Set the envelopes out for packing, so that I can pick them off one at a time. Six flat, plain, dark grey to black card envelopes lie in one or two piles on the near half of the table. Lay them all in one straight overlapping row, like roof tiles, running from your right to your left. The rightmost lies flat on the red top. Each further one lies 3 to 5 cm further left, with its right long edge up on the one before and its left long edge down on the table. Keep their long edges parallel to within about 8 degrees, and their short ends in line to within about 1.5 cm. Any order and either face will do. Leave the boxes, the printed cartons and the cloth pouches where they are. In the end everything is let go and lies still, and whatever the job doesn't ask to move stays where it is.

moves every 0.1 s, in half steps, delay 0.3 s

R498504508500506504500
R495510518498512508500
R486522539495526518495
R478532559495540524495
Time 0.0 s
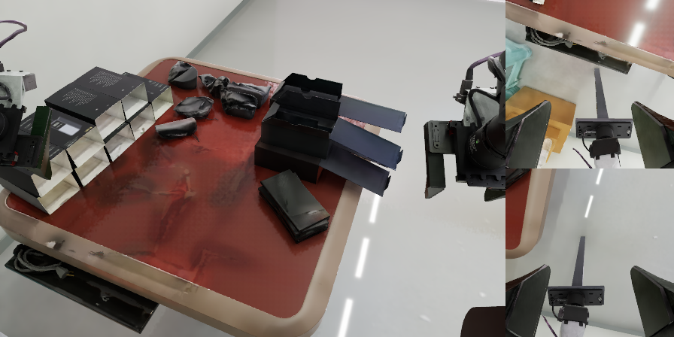C545 R578620355505588547599499490087 L399621368504588548600500492087

R465542582494558532491
R458544596494570536494
R451554609494586540490
R447560619494596540493
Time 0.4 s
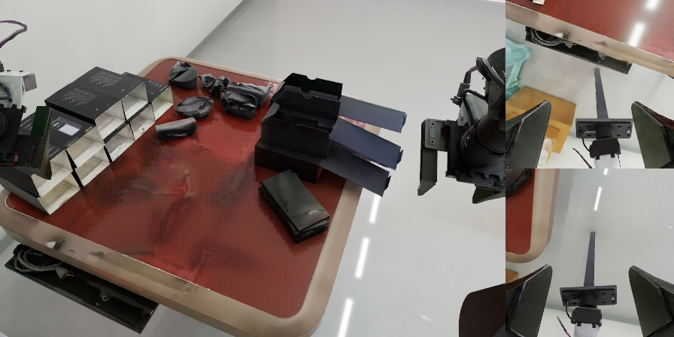C545 R576625360503591541597507478082 L399621368504588548600500492087

R438570622492604538489
R434576626490608535492
R434584622490610533489
R437588616490612529493
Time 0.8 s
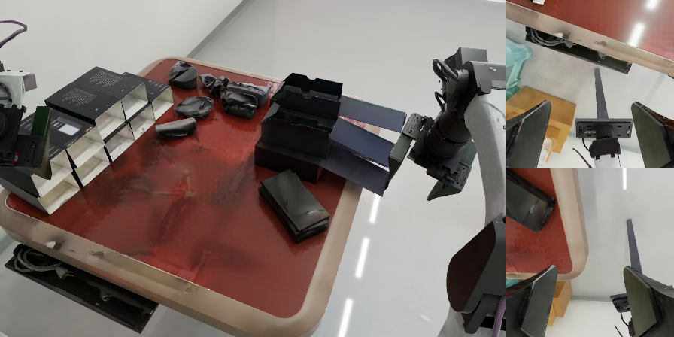C545 R568637376500595532580520444070 L399621368504588548600500492087

R441586605491606523491
R446580597493600520494
R453572581493588516493
R462566568493576512500
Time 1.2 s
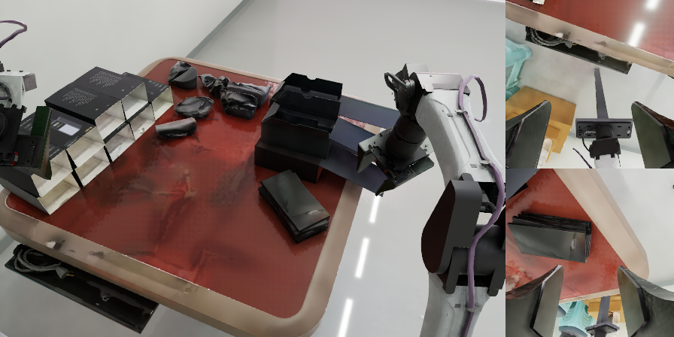C545 R558653393498597523541521411057 L399621368504588548600500492087

R469560552495560510500
R473556542496546508500
R476554533494534508500
R474558524492526507500
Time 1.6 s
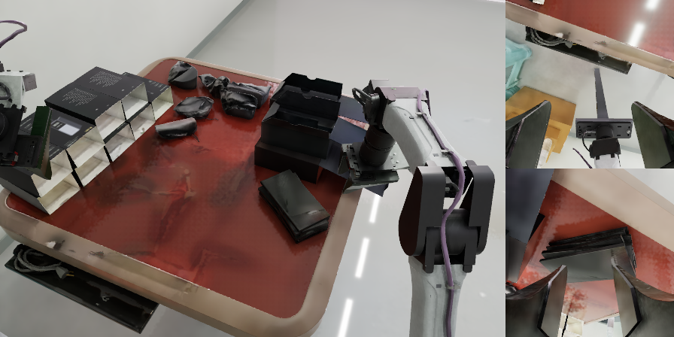C545 R550667405499598518502518402050 L399621368504588548600500492087

R477550519492520505500
R477536515496514506500
R481518511498510506500
R486508507498506504500
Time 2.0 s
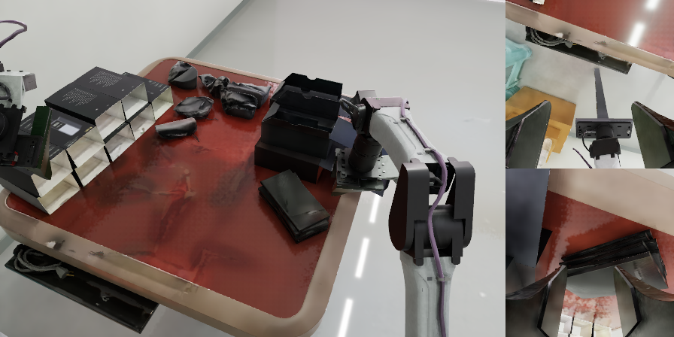C545 R547676409498599516486515402050 L399621368504588548600500492087

R488508501496504504500
R488508499496504504500
R488506499496504502500
R488506497
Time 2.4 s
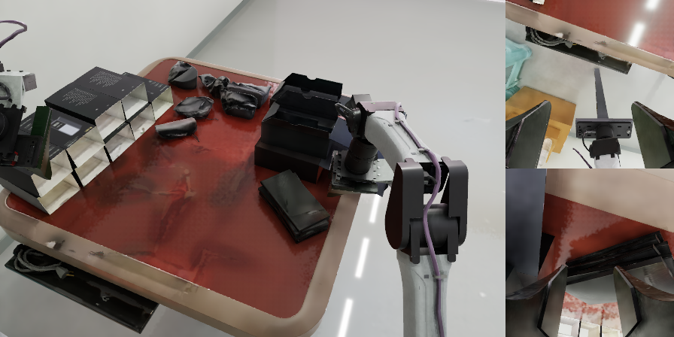C545 R546678411498599516482515403050 L399621368504588548600500492087

R490504497
R492504496
R496502494
R498500492
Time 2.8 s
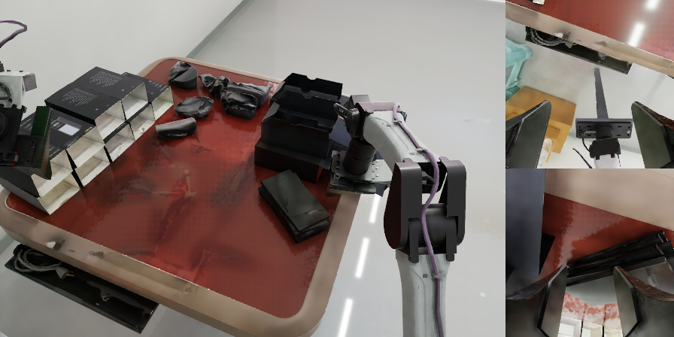C545 R545679412498599516480515403050 L399621368504588548600500492087

R499502490
R500502492
R500500494
R498500496
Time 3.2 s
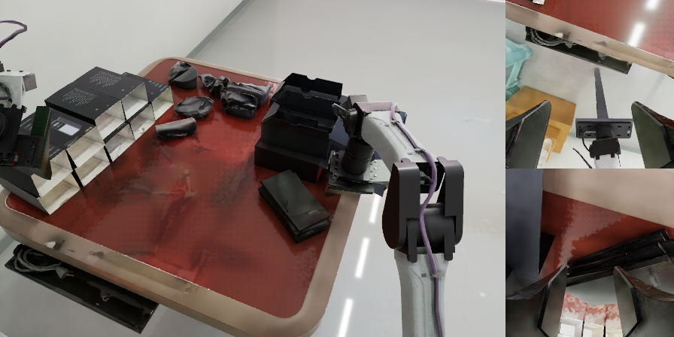C545 R545679412498599516479515403050 L399621368504588548600500492087

hold
hold
hold
hold
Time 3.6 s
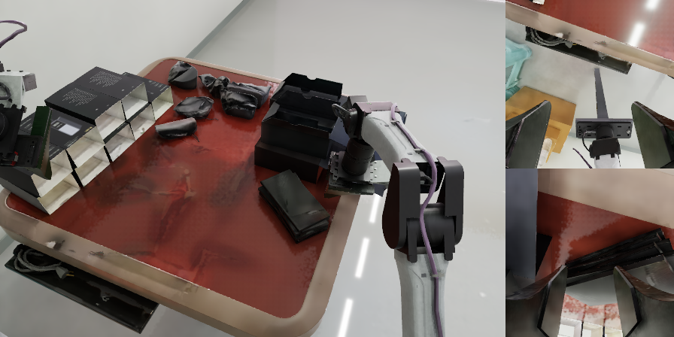C545 R545679411498599514479514403050 L399621368504588548600500492087

R500506500498498500500
R500510498
R500522498494498500500
R500534496492498500500
R500546494490498499500
R500550492488498499500
R501550490488498499500
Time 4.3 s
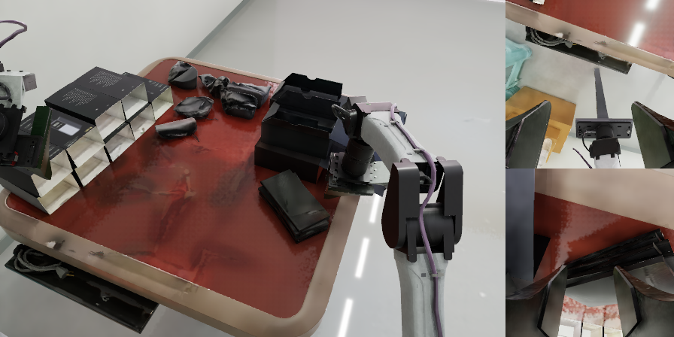C545 R545681411498599513479512403050 L399621368504588548600500492087

R500548492490498499500
R502538492492498500500
R502530494494498500500
R502528494494498500500
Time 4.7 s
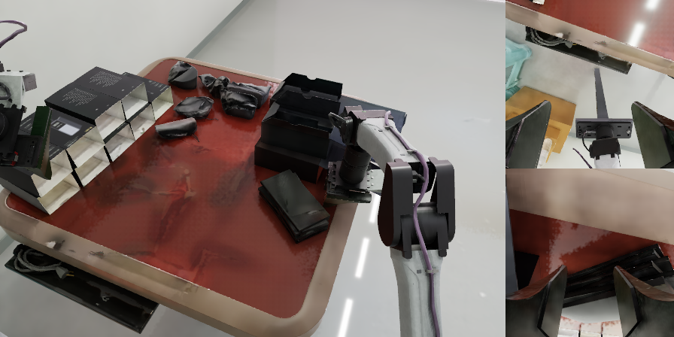C545 R545688410498600507479506402050 L399621368504588548600500492087

R502528494494498500500
R502530494494498500500
R502522494
R502520494496498500500
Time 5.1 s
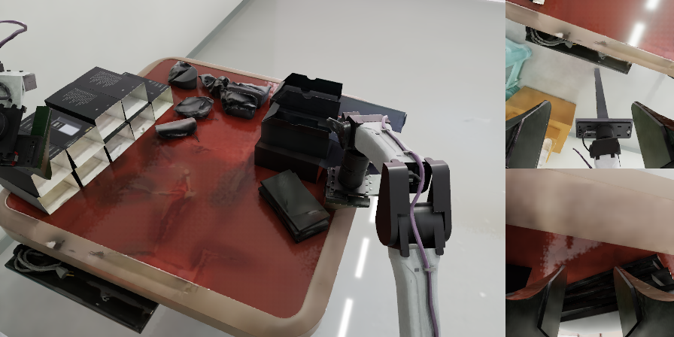C545 R545692409498600504479503402050 L399621368504588548600500492087

R502520494
R502520496
R502518496
R502518496
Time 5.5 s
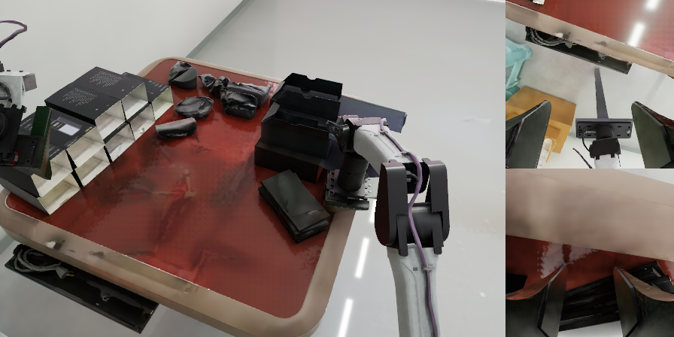C545 R545694409498600502479501402050 L399621368504588548600500492087

R502516496
R502514496
R502514496
R502514496
R502514496
R502510498
R502510498
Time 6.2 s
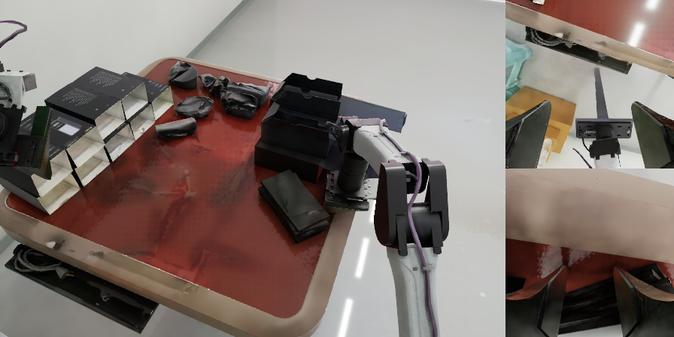C545 R545695408498600501479501402050 L399621368504588548600500492087

R502510498
R502510498
R502510498
R502510498
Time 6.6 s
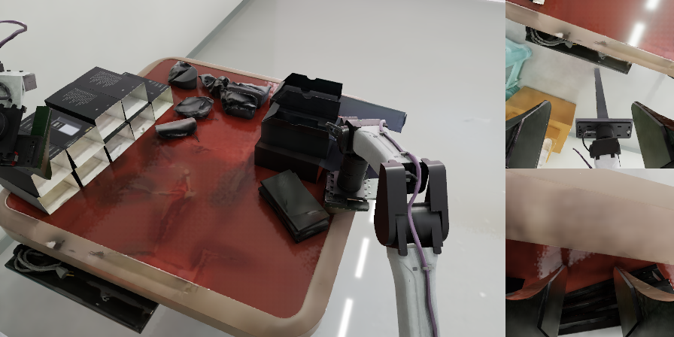C545 R545695408498600501480501402050 L399621368504588548600500492087

R502510496
R502510498
R502510498
R502510498
R502510498
R500510496
R498510496
R490510495496500500500
R484510495496498500500
R474508492496496502500
R464508492496494502500
R451508489496490504500
R439508486496488504500
R500500500500500500500
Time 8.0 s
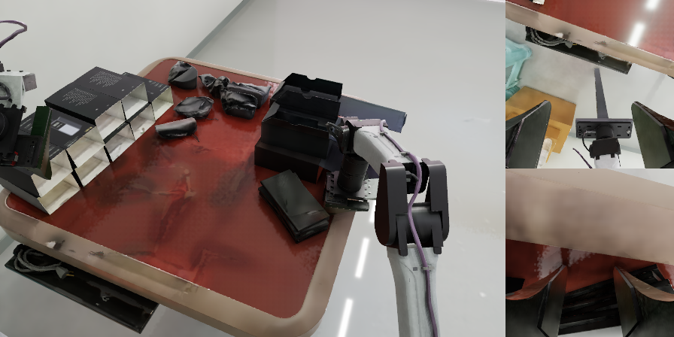C545 R545695408498600501480501402050 L399621368504588548600500492087

R500500500
R504500500
hold
R502500500500500500500
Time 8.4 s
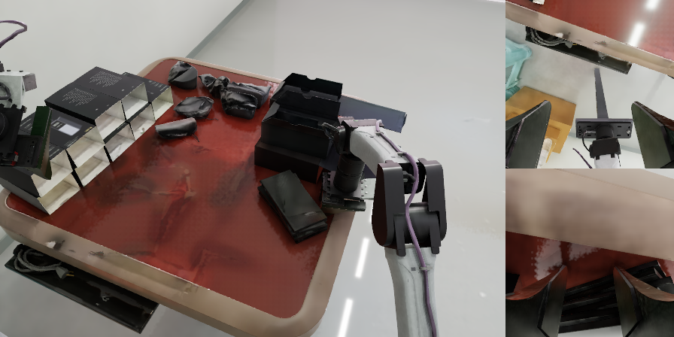C545 R542695408497600502482501402050 L399621368504588548600500492087

R500500500
R496496500
R490494499500498500500
R482492497502496500500
R474490498
R464490496502492500500
R456488493502490500500
R446488491502486500507
R445488489502482500507
R447488485502476500511
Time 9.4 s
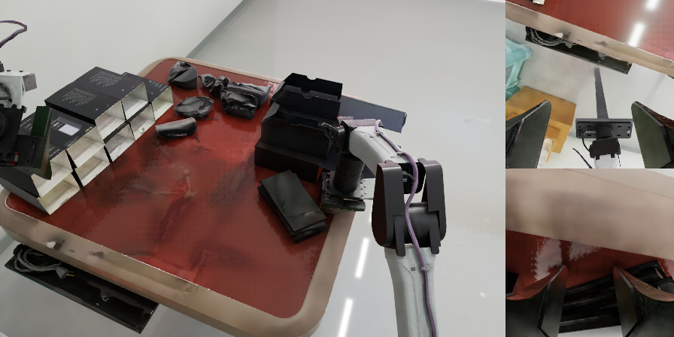C545 R541695408497600502483501401050 L399621368504588548600500492087

R449490483502470500507
R449490479502468500511
R445490477500466500507
R442492472500468500511
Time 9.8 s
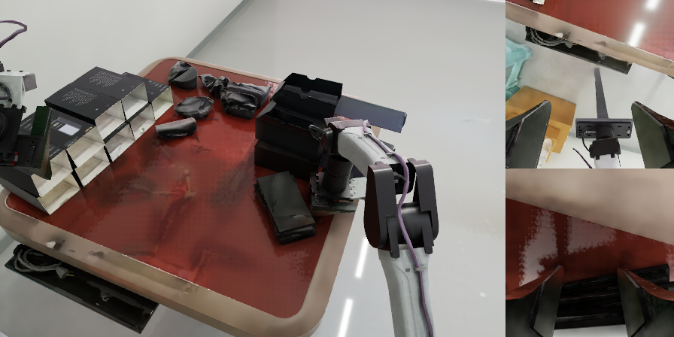C545 R535695407497600502491502400060 L399621368504588548600500492087

R500500500500500500508
R500500500500500500505
R506500500
hold
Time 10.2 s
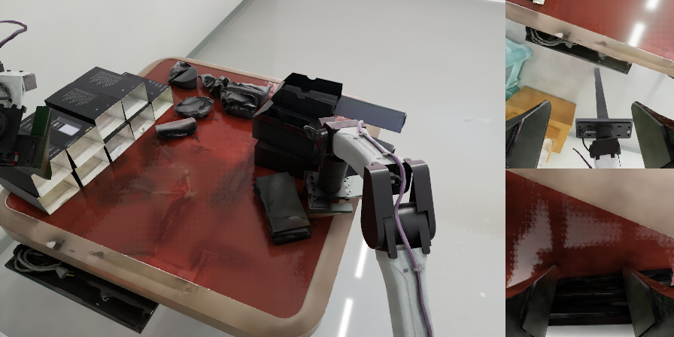C545 R532695407497600504499504400072 L399621368504588548600500492087

R504498496
R504496492498500500500
R505494490
R505492486496498498500
R507492488
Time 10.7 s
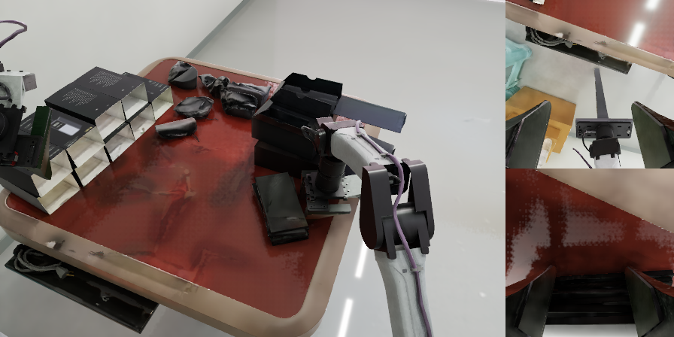C545 R531695407496600504500504400075 L399621368504588548600500492087

R507492488
R507492488
R507492488
R509492489
R509492489
R507492488
R505492488
R505492488
R505492488
R502490498
R502490508
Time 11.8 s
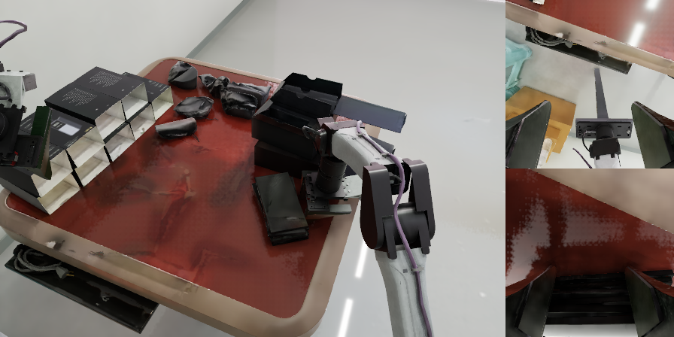C545 R531695406496600503500503400075 L399621368504588548600500492087

R501490512
R501490512506500500500
R499490512506500500500
R497490510506498500500
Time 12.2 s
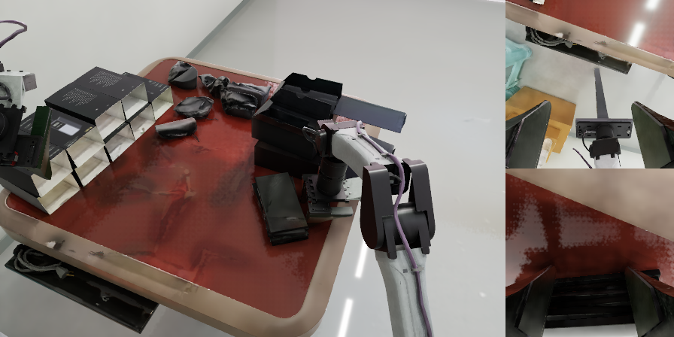C545 R532695404496600499501500400075 L399621368504588548600500492087

R495490510506496500500
R494490508506490500500
R490490505506486498500
R484490503506484500500
R478490501506482500500
R472490500506482500500
R468490498506482500500
R462490498506486502500
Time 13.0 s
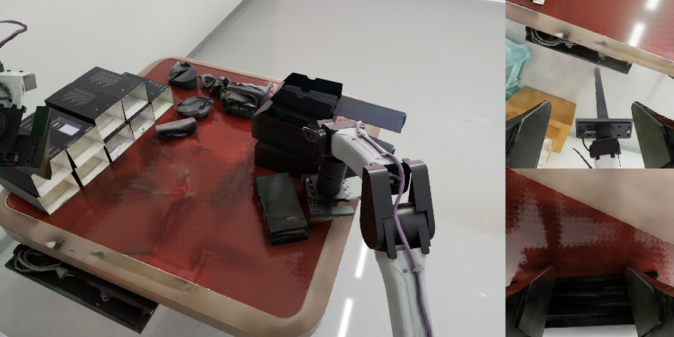C545 R532695403497600500506500400075 L399621368504588548600500492087

R458490497504486502500
R456490497504488502500
R456490497504490502500
R456490497504490504500
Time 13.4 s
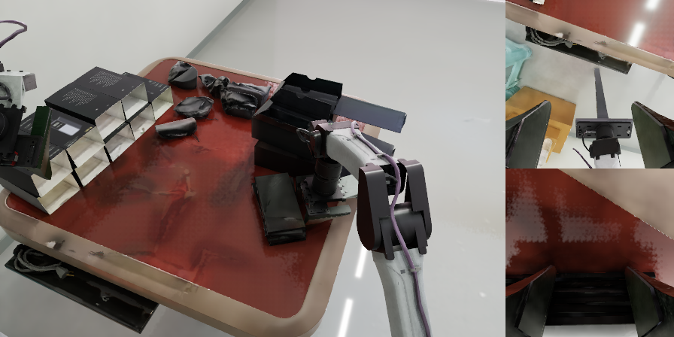C545 R529695402498600500513500401075 L399621368504588548600500492087

R454490497504490504500
R454490497504492504500
R452490497504494504500
R452490497504498504500
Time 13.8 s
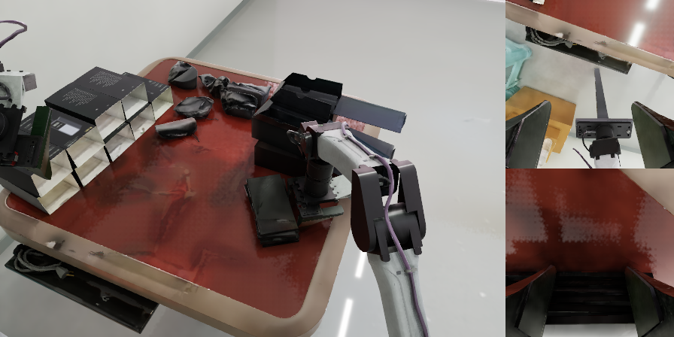C545 R524695401498600500518500402075 L399621368504588548600500492087

R452490497504500506500
R452490499504506506500
R452490499504510506500
R452490501504512506500
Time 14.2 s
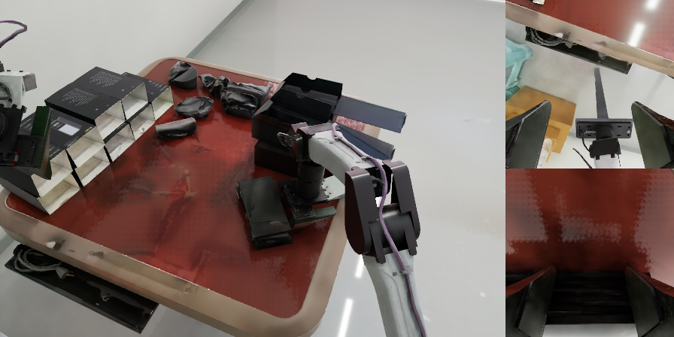C545 R520695399499600500522500402075 L399621368504588548600500492087

R452490501504514506500
R452490501502516506500
R454490501502518506500
R454490501502520506500
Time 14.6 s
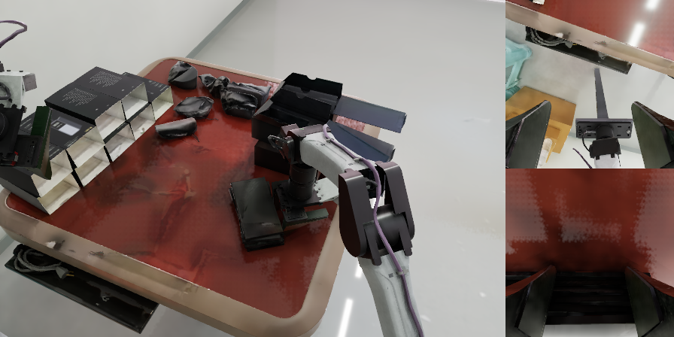C545 R515695398499600500520500402075 L399621368504588548600500492087

R454490503502522506500
R454490503502522506500
R454490503502522508500
R462490504502518506500
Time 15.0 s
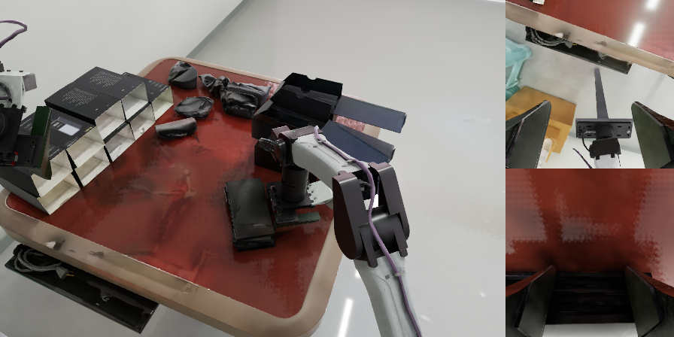C545 R511695397499600500513500401075 L399621368504588548600500492087

R464492504502518506500
R466492504502518506500
R466492506502516508500
R466492504502516508500
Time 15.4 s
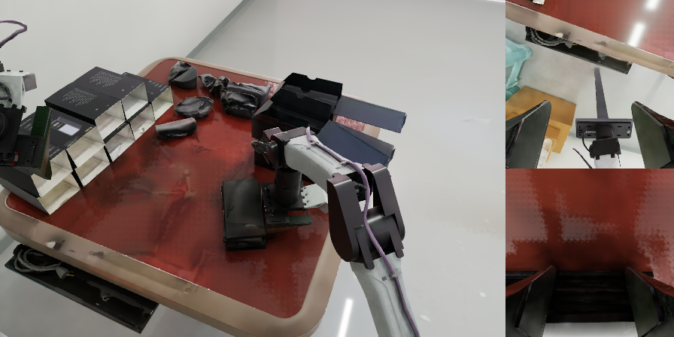C545 R507695396499600500506500400075 L399621368504588548600500492087

R464492504502516508500
R466492504502514506500
R468492504502512506500
R472492504502508506500
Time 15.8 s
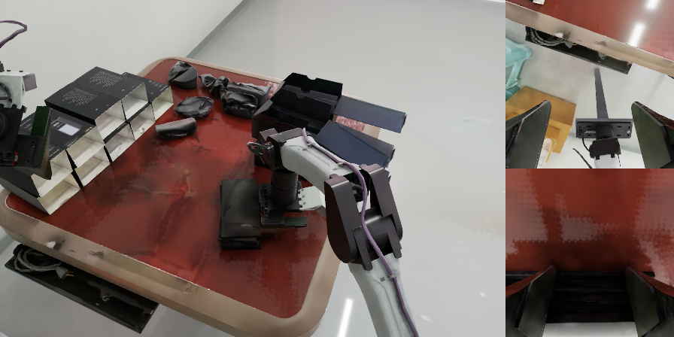C545 R505695396499600500500500400075 L399621368504588548600500492087

R476492507502506506500
R478492507502506506500
R480494507502504506500
R480494505502504506500
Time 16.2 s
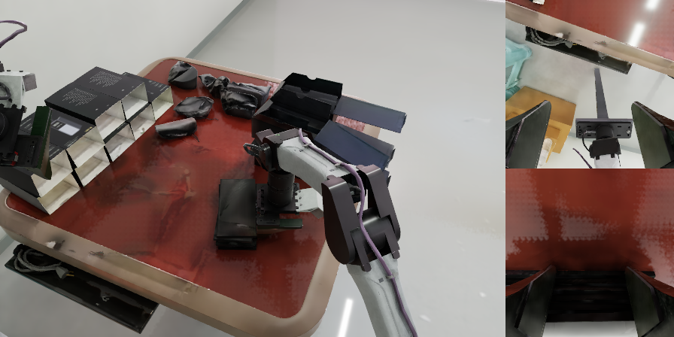C545 R503694396499600500496500400075 L399621368504588548600500492087

R482498505502504506500
R488500503
R492502504
R492502502
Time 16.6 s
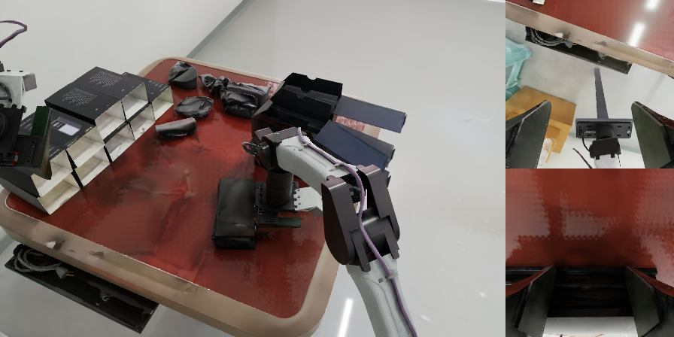C545 R502693396498600501495501400075 L399621368504588548600500492087

R494502502
R494502504
R496504502
R496504502
